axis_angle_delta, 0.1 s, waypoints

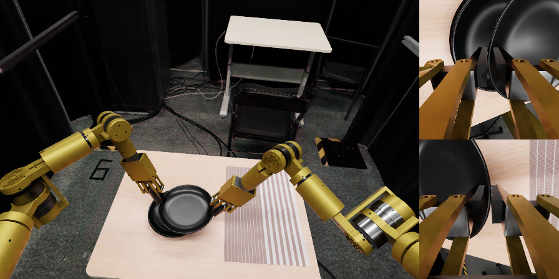R 509 40 95, 13 39 -91, -10 -91 -41, 8. L 540 244 93, -5 -34 -94, -10 -93 34, 7. Camera -26 43 942, 74 3 -68, 8 -100 4

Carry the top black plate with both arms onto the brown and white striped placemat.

right position: -0.3 -2.0 0.0; rotation: 0.01 0.00 1.00 1.1; gripper: 0.0
left position: -0.6 -2.0 0.0; rotation: 0.13 0.11 0.99 0.3; gripper: 0.0
